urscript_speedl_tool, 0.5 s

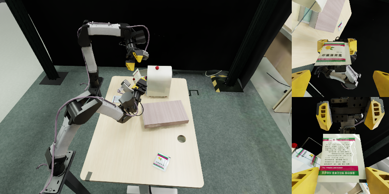R -42 625 727, 19 -21 96, 48 -83 -28, 68. L -64 562 812, 23 46 -86, 46 -83 -32, 94. Camera 836, 0 72 70, 100 0 0

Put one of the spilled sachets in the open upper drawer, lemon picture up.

speedl(in_tool([-0.002, 0.000, 0.001, -0.01, 0.01, 0.01]), a=5) # right
rq_move(77) # right
speedl(in_tool([0.000, 0.000, 0.000, 0.00, 0.00, 0.00]), a=5) # left
rq_move(0) # left
